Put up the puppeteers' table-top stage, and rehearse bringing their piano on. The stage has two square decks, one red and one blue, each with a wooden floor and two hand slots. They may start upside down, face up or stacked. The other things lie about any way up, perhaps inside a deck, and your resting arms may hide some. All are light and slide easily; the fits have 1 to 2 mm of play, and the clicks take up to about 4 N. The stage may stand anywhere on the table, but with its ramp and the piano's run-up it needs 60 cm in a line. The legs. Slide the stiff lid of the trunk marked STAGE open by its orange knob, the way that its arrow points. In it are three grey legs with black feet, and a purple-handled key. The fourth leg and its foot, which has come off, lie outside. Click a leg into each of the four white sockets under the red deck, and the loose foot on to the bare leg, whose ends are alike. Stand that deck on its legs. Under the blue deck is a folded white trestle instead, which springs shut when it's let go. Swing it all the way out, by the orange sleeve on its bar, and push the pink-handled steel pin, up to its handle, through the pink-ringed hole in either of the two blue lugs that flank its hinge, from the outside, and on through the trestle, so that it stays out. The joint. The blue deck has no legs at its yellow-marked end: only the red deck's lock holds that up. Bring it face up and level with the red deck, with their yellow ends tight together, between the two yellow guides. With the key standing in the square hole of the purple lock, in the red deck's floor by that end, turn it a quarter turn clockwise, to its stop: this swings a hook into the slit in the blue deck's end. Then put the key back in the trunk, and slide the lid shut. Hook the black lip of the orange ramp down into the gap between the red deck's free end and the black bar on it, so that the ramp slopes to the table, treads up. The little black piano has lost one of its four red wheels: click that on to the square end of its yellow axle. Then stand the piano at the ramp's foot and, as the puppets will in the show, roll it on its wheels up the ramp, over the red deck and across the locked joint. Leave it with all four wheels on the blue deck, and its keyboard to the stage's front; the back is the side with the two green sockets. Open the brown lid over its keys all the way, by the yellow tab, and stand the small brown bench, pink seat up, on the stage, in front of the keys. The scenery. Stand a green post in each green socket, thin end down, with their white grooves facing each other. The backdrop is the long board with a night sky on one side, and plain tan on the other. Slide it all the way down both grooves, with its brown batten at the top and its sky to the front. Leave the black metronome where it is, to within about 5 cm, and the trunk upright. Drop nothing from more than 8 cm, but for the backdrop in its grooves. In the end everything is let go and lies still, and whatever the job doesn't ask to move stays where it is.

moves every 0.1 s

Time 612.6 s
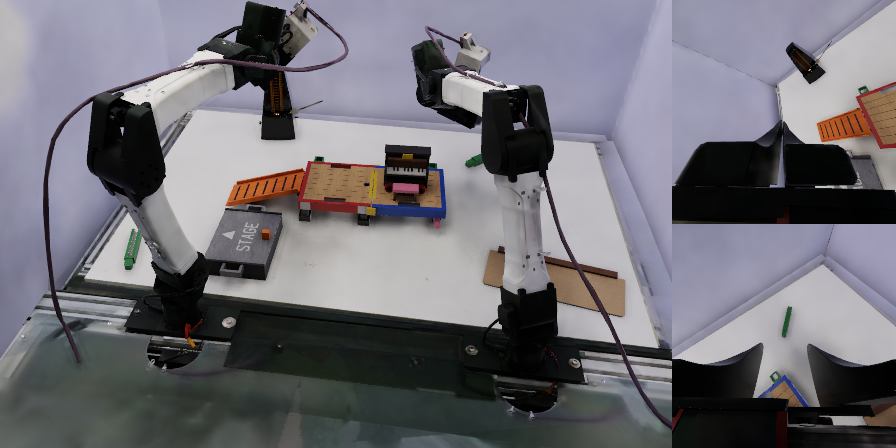C540 R575673552562541567571508430070 L459638532497535594570568477000

R517529525492514504500
R515526516493512502500
R516535509492511501500
R515538506491511501500
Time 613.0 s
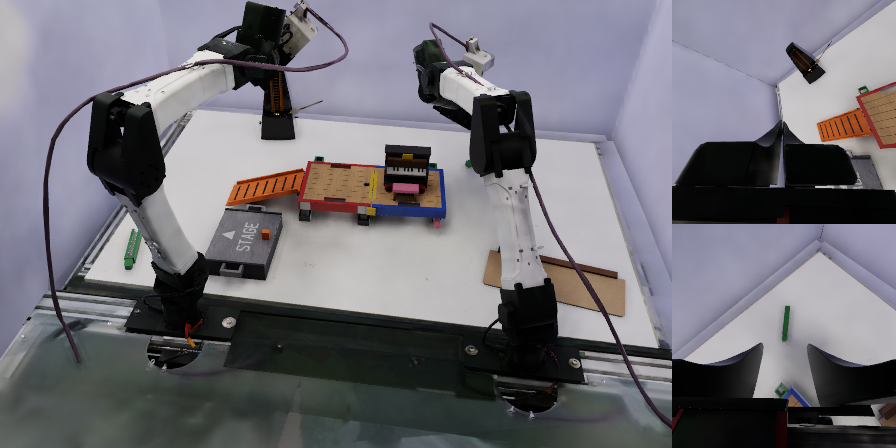C540 R579681559567548558563506422070 L459638532497535594570568477000

R514538513494512502500
R513530510495510501500
R513538503494507499500
R512539501495504498500
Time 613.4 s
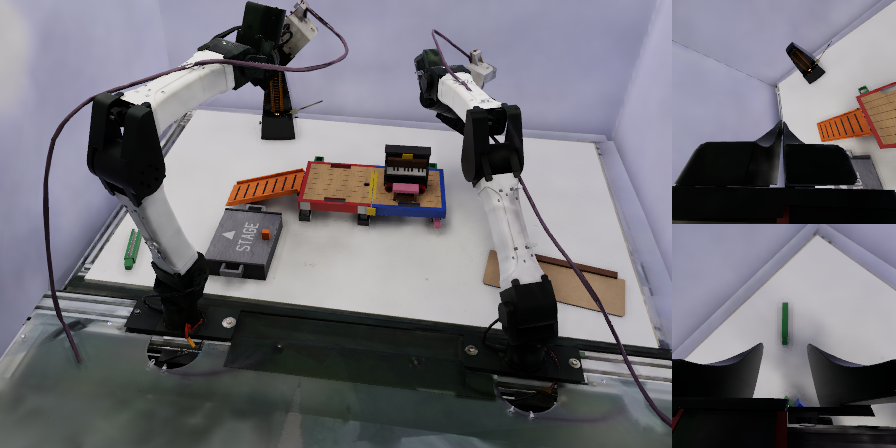C540 R582691563569552550557504418070 L459638532497535594570568477000

R509538507499502498500
R507536508
R505537508
R503533508
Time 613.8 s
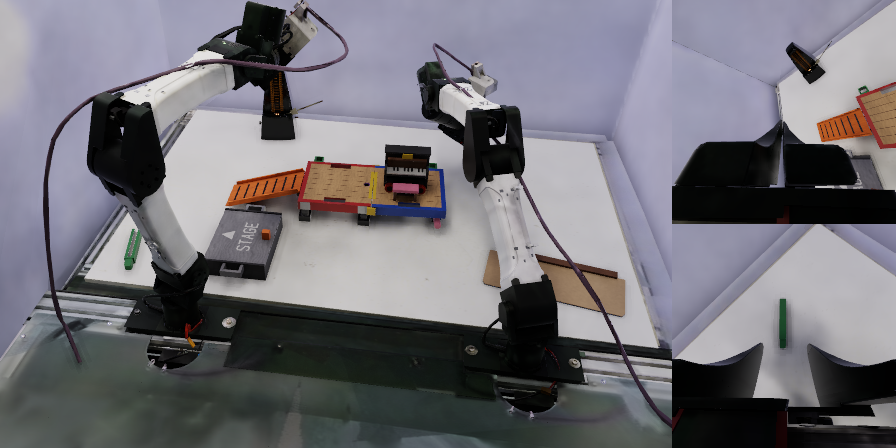C540 R584699564570552549556503417070 L459638532497535594570568477000

R502530507
R502528507
R503526506
R503524504
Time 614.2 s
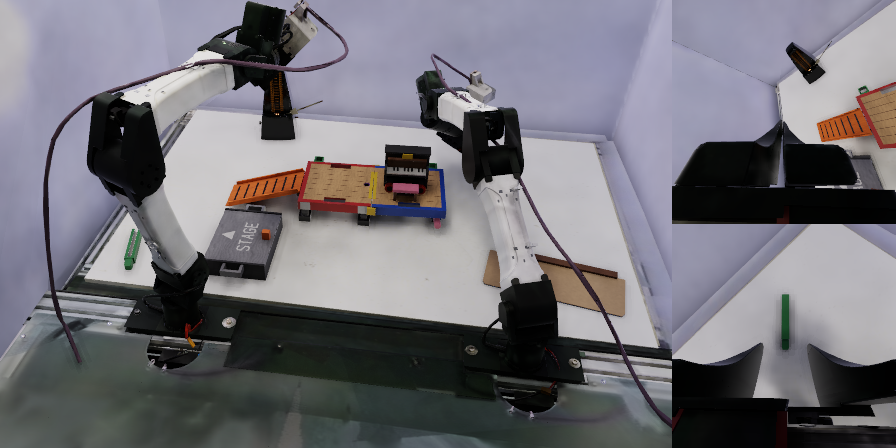C540 R584705565570552550556505417070 L459638532497535594570568477000

R504522503
R504521502
R504521502
R504522501498501497500
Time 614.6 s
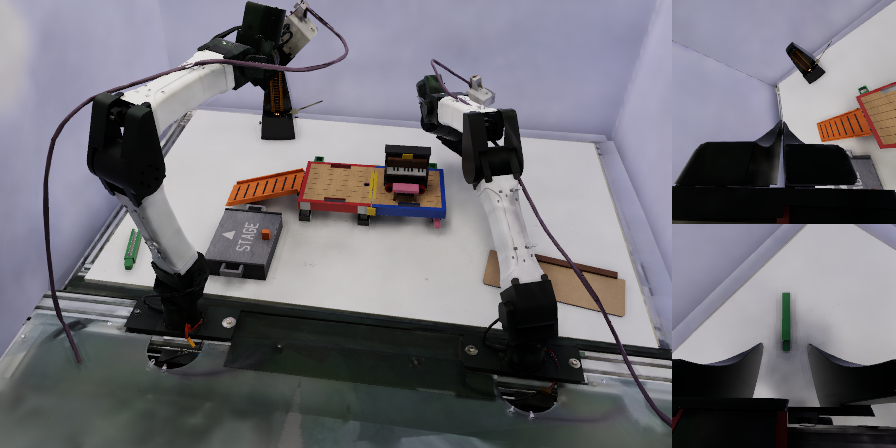C540 R584707566570552550556505417070 L459638532497535594570568477000

R503520501498501497500
R503517500498501497500
R503514500498501498500
R503511500
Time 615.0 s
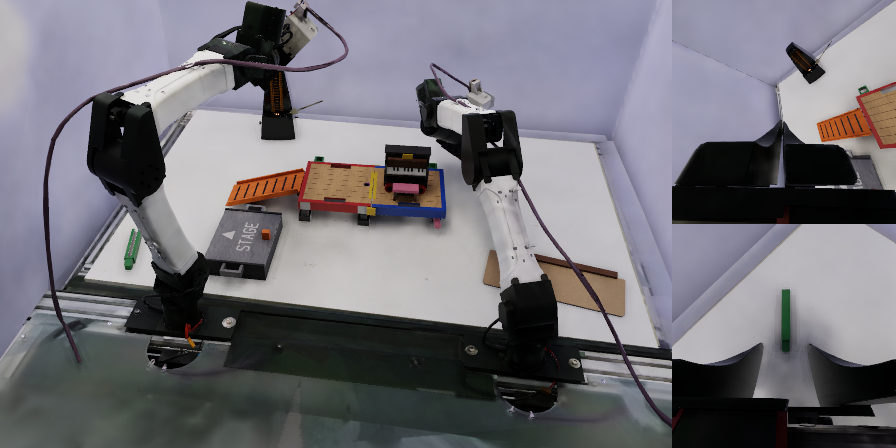C540 R584709566570552549556505417070 L459638532497535594570568477000

R503510500
R503510500
R502509500
R502504501
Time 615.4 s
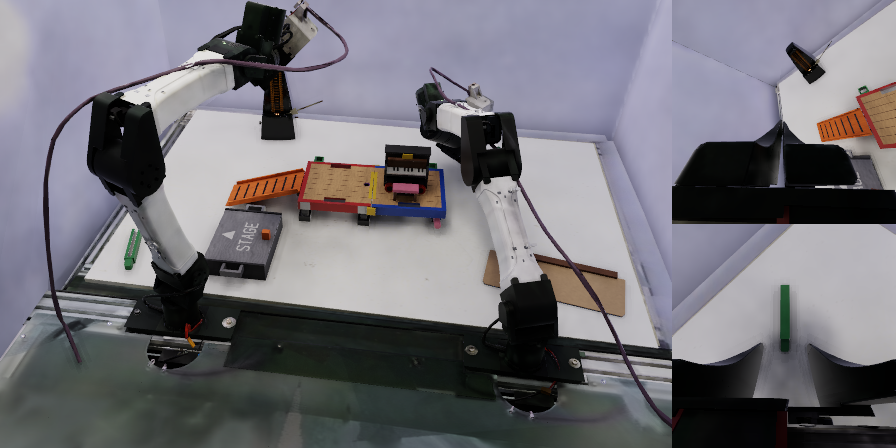C540 R584713566570553548556503417070 L459638532497535594570568477000

R502498501
R502493502502501498500
R502491502503501498500
R502492502502501498500
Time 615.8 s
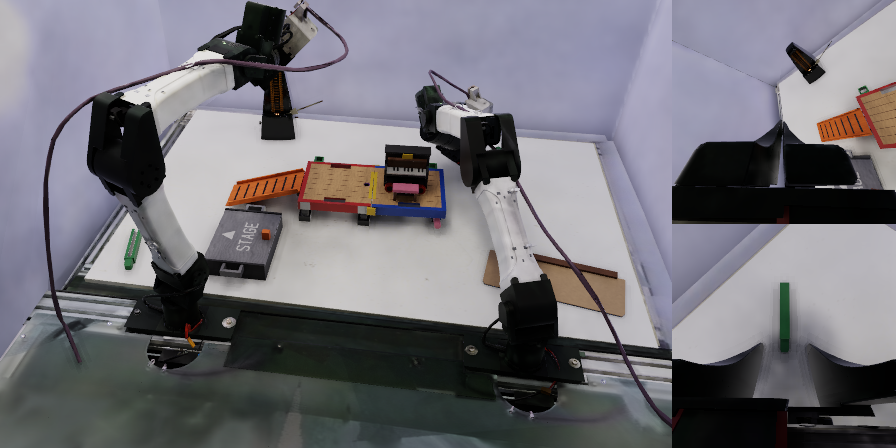C540 R585714566570553548556502417070 L459638532497535594570568477000

R501492501
R501494500
R500495500
R499496500
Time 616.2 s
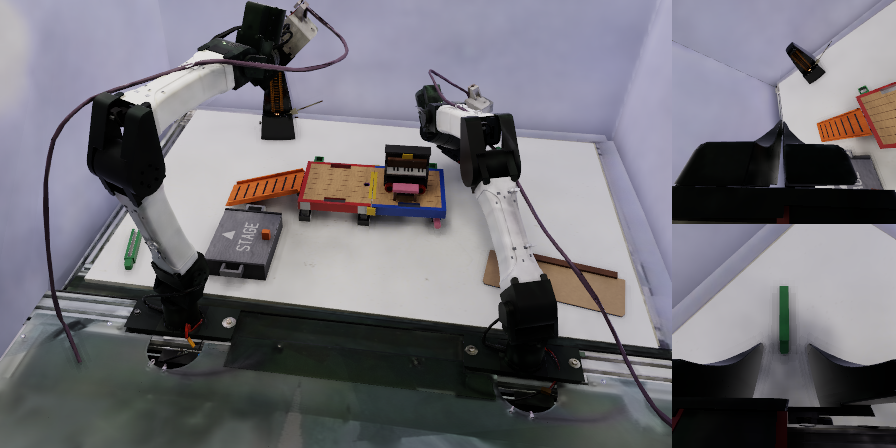C540 R585713566571551548555502416070 L459638532497535594570568477000

R499496500
R499497500
R499498500
hold
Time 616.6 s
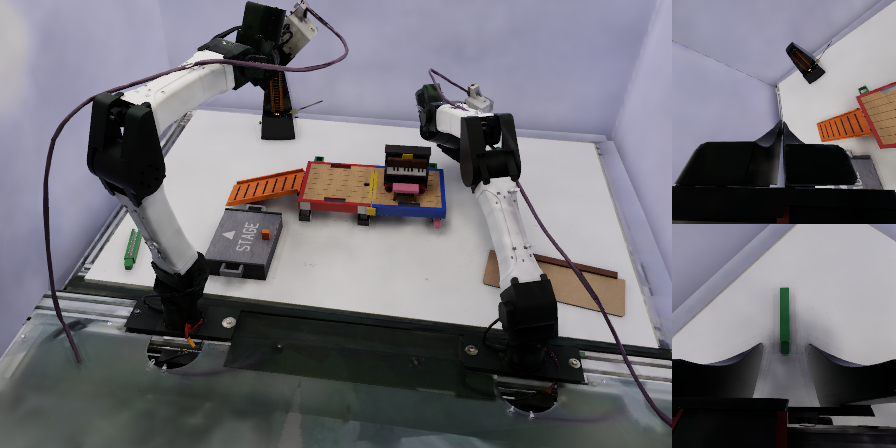C540 R585713566571551548555503416070 L459638532497535594570568477000

hold
hold
R499501498
R499501498
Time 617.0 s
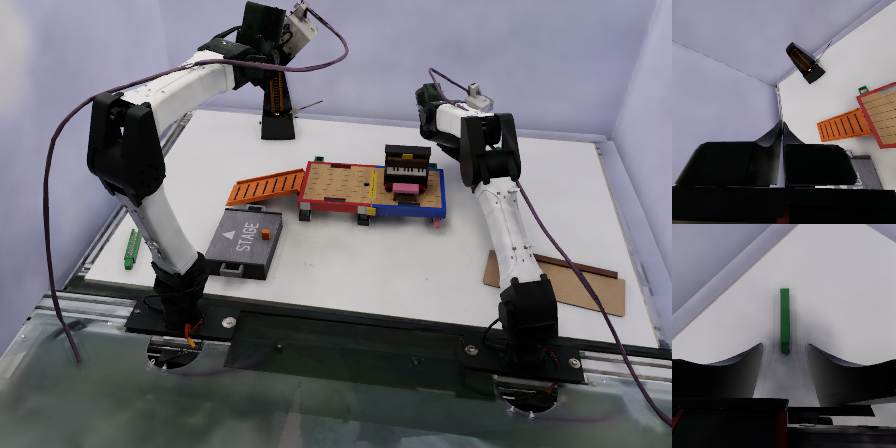C540 R585712566571551548555503416070 L459638532497535594570568477000

hold
hold
hold
R504504502500499500469
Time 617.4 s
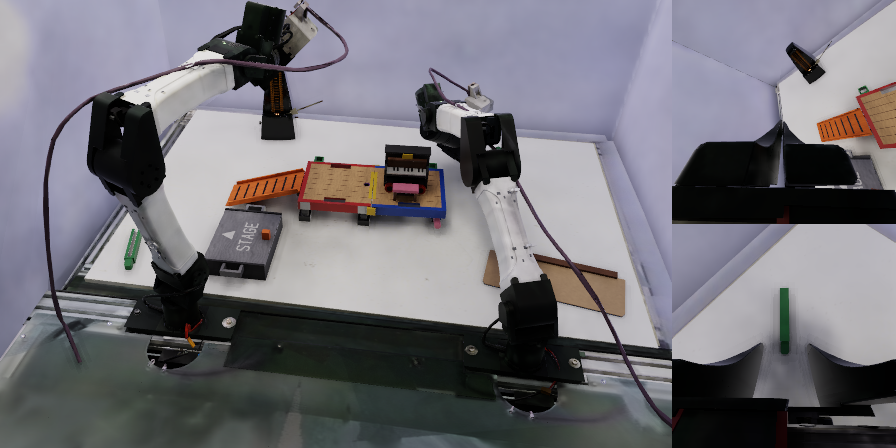C540 R585712566571551548555502416066 L459638532497535594570568477000

R508506505500499501469
R509509507500499501479
R511510508
R509511509
